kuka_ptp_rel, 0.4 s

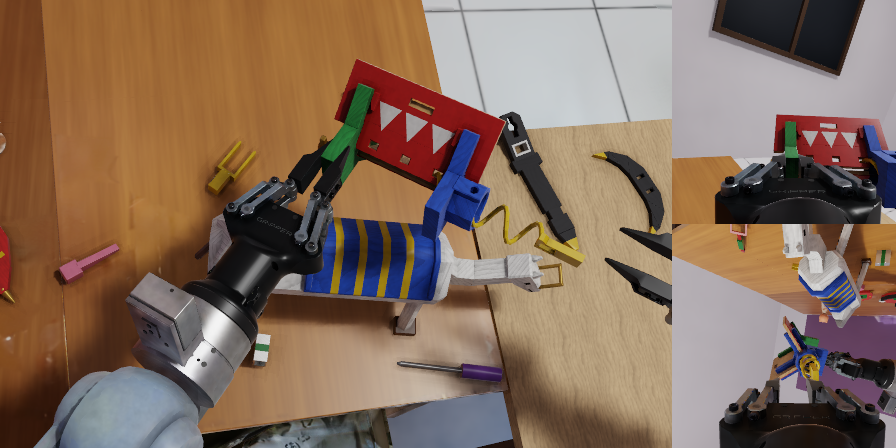R joints 46 17 -115 110 -113 -34 11, 480 -132 291, 56 81 -15, -83 54 -14, 29. L joints 39 -36 14 -105 -67 -4 -2, 584 107 261, 81 -57 -10, -53 -80 27, 14. Camera 294 213 872, 34 -16 -93, -6 -99 14

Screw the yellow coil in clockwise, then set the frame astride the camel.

R: PTP_REL {A1 1.29, A2 -4.81, A3 4.57, A4 6.52, A5 -7.30, A6 12.15, A7 -1.16}
R: GRIP(29.2)
L: PTP_REL {A1 0.03, A2 -0.01, A3 0.01, A4 0.04, A5 0.04, A6 -0.04, A7 0.05}
L: GRIP(0.0)
